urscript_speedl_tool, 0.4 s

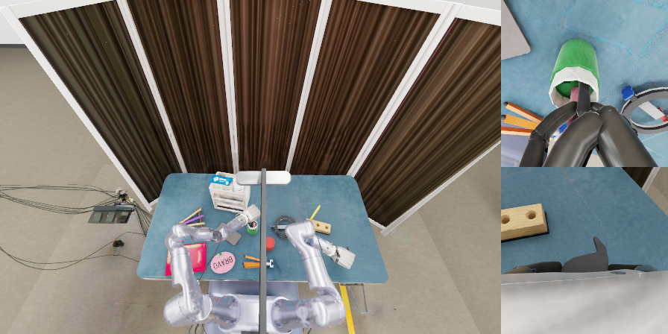R 492 1162 339, 37 72 59, 87 -3 -50, 48, tips -16 92 121, -32 127 144, -31 74 86, -43 74 67, -58 71 57. L 18 1175 520, 17 97 -19, 76 0 65, 11, tips 17 98 110, 43 106 137, 34 77 77, 47 83 63, 62 81 51. Camera 1289, 0 79 62, 100 0 0

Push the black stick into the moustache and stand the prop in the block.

speedl(in_tool([0.000, 0.000, 0.000, 0.00, 0.00, 0.00]), a=5) # right
rq_move(255) # right
set_thumb([0.000, 0.000, 0.000]) # right
set_index([0.000, 0.000, 0.000]) # right
set_middle([0.000, 0.000, 0.000]) # right
set_ring([0.000, 0.000, 0.000]) # right
set_little([0.000, 0.000, 0.000]) # right
speedl(in_tool([-0.017, 0.000, -0.061, 0.00, 0.00, -0.01]), a=5) # left
rq_move(255) # left
set_thumb([0.000, 0.000, 0.000]) # left
set_index([0.000, 0.000, 0.000]) # left
set_middle([0.000, 0.000, 0.000]) # left
set_ring([0.000, 0.000, 0.000]) # left
set_little([0.000, 0.000, 0.000]) # left
